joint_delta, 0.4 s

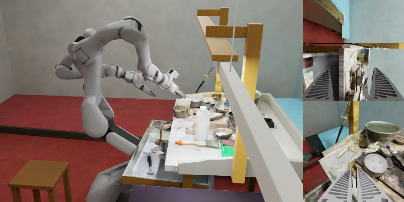R joints 44 -19 -152 -128 125 24 -23, 542 89 293, 57 55 -61, 69 -73 0, 12. L joints 152 -17 -14 -163 -99 20 24, 369 255 294, 94 -2 -34, 34 0 94, 119. Camera 515 -1769 938, -9 94 -34, 100 9 0

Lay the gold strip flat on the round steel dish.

R468355400687289465797502
